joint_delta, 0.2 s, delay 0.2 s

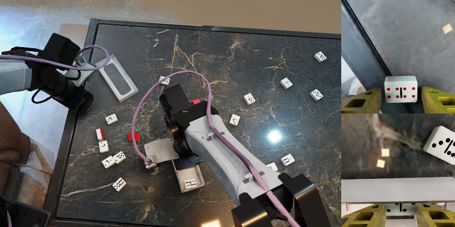R joints 41 114 76 -52 -6 -82, 262 -62 27, -6 8 -99, 84 54 -1, 29. L joints -8 104 59 -34 2 7, 341 258 16, 18 -5 -98, -26 -96 0, 40. Camera 96 -82 729, 36 10 -93, 28 -96 0

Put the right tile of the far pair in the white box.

R500501494506501500512 L500500500500500500485
